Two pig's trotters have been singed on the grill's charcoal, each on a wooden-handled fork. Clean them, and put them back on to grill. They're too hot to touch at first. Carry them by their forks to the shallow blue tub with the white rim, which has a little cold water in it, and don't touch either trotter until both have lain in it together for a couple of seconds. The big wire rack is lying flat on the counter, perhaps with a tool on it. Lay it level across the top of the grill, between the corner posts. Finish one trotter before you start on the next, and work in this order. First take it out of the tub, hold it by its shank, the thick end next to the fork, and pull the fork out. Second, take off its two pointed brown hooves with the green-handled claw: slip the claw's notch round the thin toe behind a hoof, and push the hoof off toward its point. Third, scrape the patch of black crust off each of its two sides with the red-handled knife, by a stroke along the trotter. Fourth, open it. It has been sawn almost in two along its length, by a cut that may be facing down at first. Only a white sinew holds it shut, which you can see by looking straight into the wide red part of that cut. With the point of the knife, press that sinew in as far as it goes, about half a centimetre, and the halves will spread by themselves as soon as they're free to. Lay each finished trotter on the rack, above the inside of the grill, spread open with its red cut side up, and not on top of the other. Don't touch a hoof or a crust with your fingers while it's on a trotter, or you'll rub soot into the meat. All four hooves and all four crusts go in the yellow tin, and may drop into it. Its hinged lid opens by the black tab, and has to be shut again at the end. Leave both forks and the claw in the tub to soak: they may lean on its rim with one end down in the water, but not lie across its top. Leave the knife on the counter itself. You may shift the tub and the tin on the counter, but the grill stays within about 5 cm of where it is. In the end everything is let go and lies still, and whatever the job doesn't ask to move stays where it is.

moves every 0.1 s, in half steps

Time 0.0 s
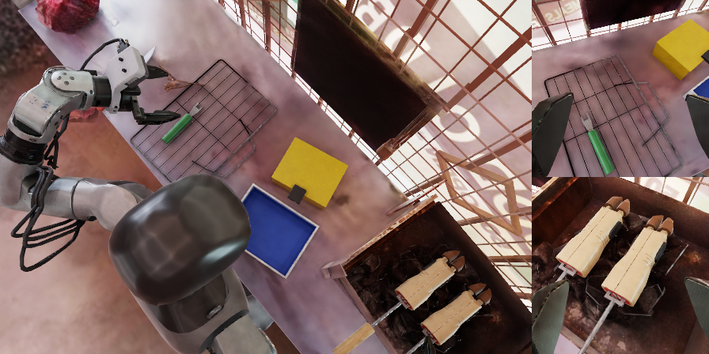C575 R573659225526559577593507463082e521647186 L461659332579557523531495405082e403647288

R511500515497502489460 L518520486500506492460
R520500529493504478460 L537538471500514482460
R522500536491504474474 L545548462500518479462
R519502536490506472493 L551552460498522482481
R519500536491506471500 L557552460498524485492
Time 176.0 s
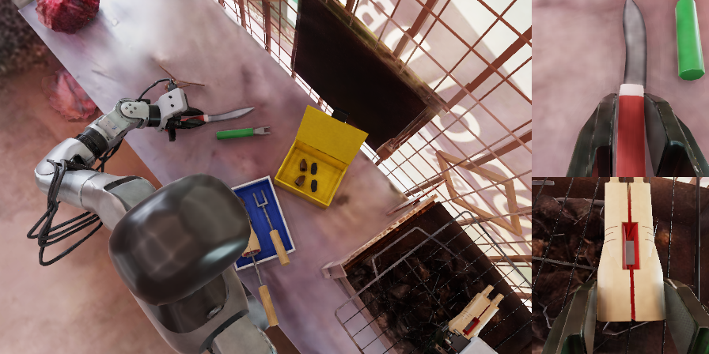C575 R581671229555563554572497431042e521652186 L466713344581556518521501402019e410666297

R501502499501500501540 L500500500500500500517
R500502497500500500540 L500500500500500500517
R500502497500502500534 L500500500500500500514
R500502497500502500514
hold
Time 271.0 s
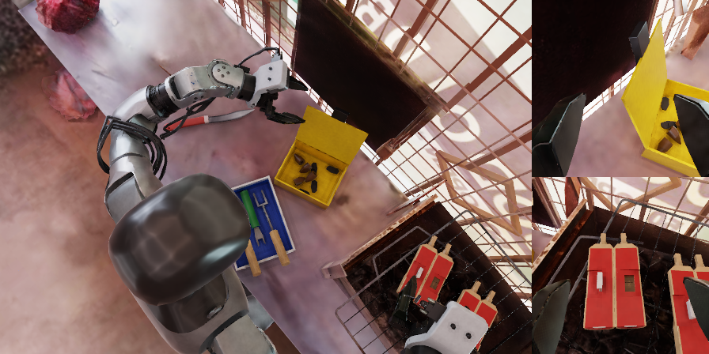C575 R568655245545555570585498447080e522644187 L522676334591539487486499401064e440667322

L521490489
L518488492501504499500
L518488492
L517490493
L518490492501502499500
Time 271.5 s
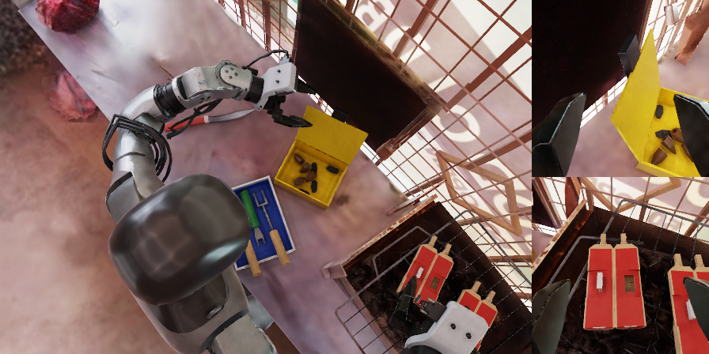C575 R569655245545555570585498447080e522644187 L526675331591538484483498401064e443667323

L515490495
L511490497
L506492500
L504492501
L504492501
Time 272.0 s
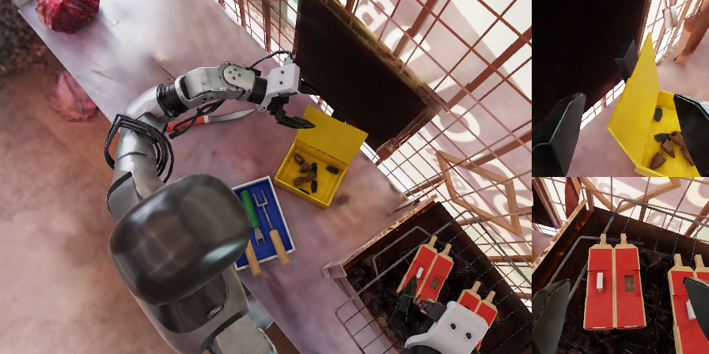C575 R569655245545555570585498447080e522644187 L527675331591539484483498401064e445667323

L504492501
L504492501
L504492501
L503494500
L503494500
L503492500
L503492500
L503494500
L503494500
L503494500
L503494500
L503494500
L503494500
L503494500
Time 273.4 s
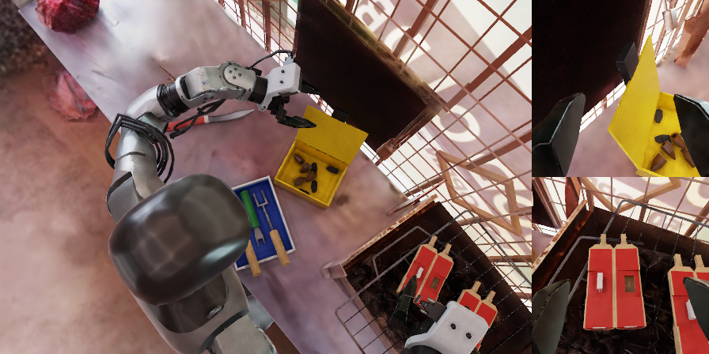C575 R569655245545555570585498447081e522644187 L528674331591538484483499401064e445667324

L503496500
hold
hold
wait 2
L522512493500502500500
L546522485
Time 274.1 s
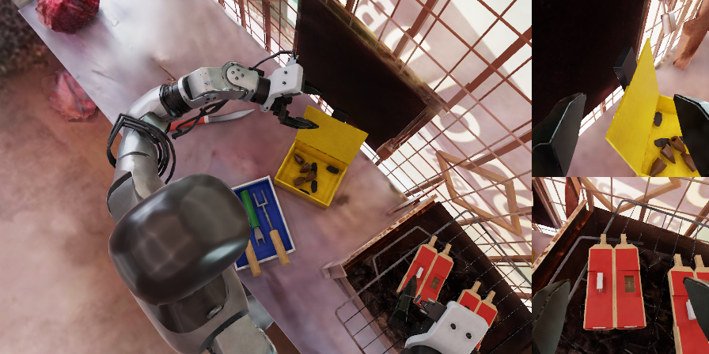C575 R569655245545555570585498447081e522644187 L530674329591537483482499402064e447667323

L563532481500504500500
L563536484
L541530475
L521522465
L491500450500502506500
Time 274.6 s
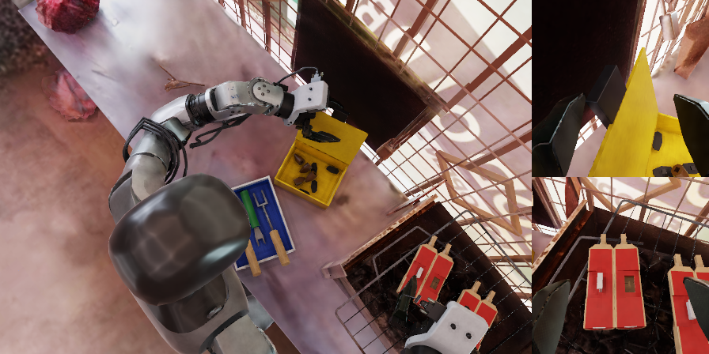C575 R569655245545555570585498447081e522644187 L540680324591538483482499402064e456671322

L473486434498506509500
L459482423495510512500
L457486419495512512500
L456500420495512512500
L456508420494512513500
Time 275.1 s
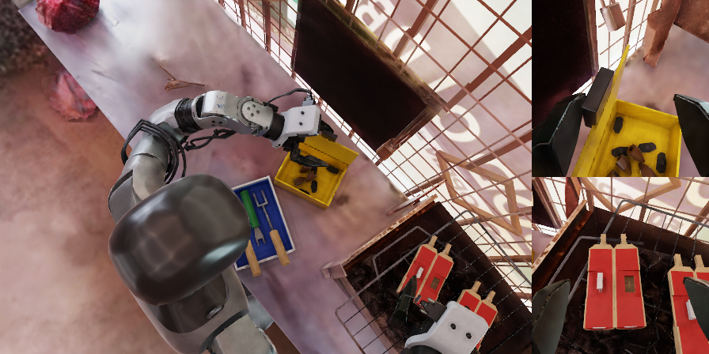C575 R569655245545555570585498447081e522644187 L533678310587545479478496403064e454672321

L456520420494512513500
L456530423494512513500
L459542429495512514500
L462548434495512514500
L465558440495512514500
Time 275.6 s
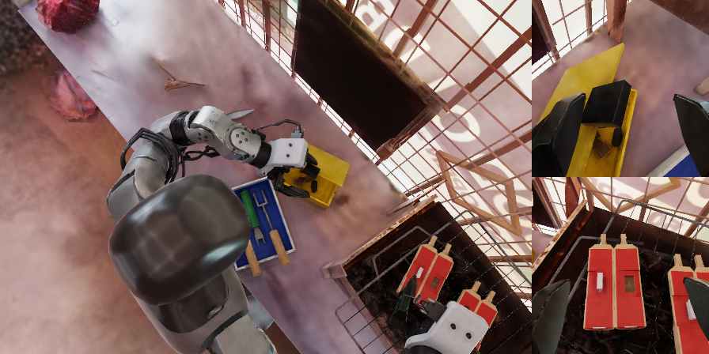C575 R569655245545555570585498447081e522644187 L525683297581551472473492404064e453677319

L467566444495512514500
L478562459498510511500
L486556471500508508500
L490550481499506507500
L491546484499506507500
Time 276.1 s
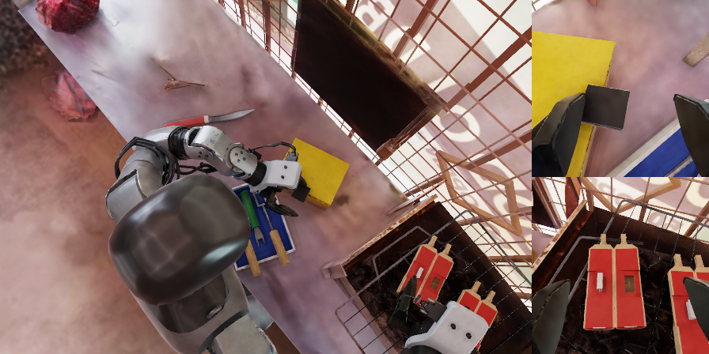C575 R569655245545555570585498447081e522644187 L521697289575558467468487406064e448682314

L494542486498504506500
L492542488498504506500
L494530492
L493522493
L488520495500502508500
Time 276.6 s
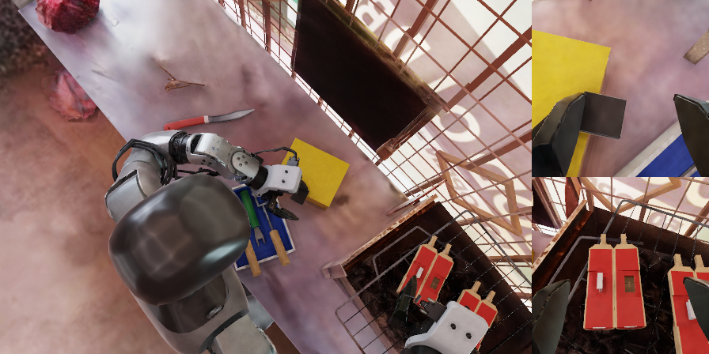C575 R569655245545555570585498447081e522644187 L521700288575556465466487407064e447682314

L487520494500502508500
L486494495500502508500
L486468495499502507500
L482448505499502507500
L484436512
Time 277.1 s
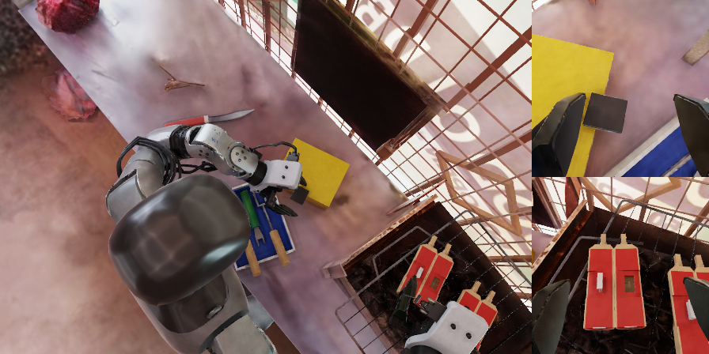C575 R569655245545555570585498447081e522644187 L520694290574559467467488406064e450680315

L480440522e497450540
L479444527495502503500e485440541
L487464515493502502500
L494482498492502500500
L497496492493502502500
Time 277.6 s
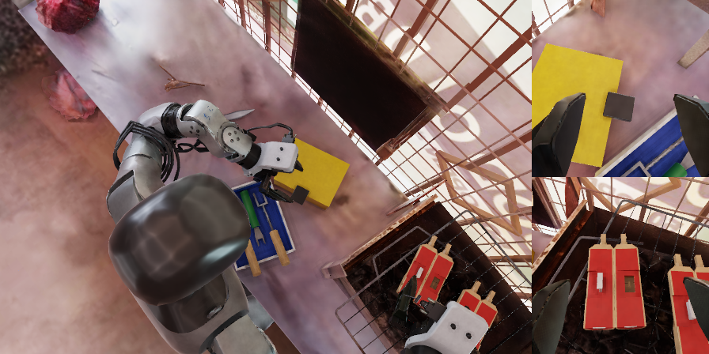C575 R569655245545555570585498447081e522644187 L518686295573559466467488406064e449673321

L497500495
hold
hold
hold
hold
hold
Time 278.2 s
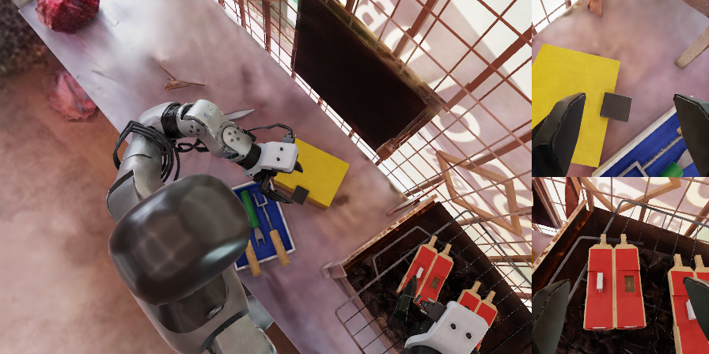C575 R569655245545555570585498447081e522644187 L518685294573559465466486407064e449672321

hold
hold
hold
hold
hold
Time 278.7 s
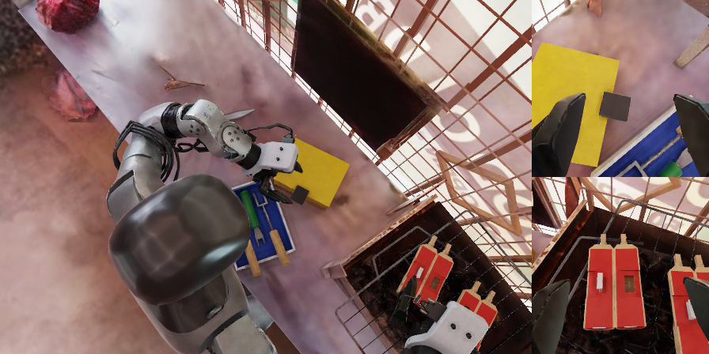C575 R569655245545555570585498447081e522644187 L517685294573559465467486407064e449672321

hold
hold
hold
hold
hold
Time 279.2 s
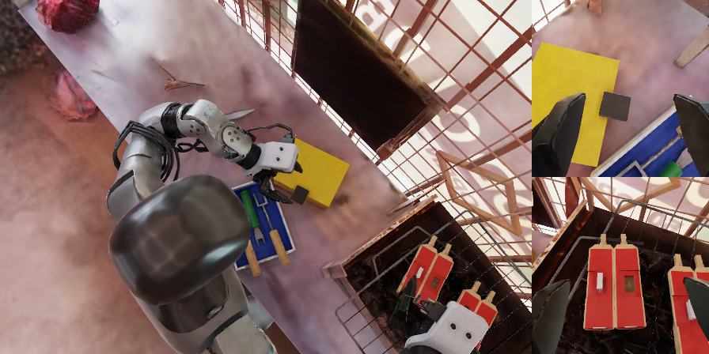C575 R569655245545555570585498447081e522644187 L517685294573559465467486407064e449672321

done
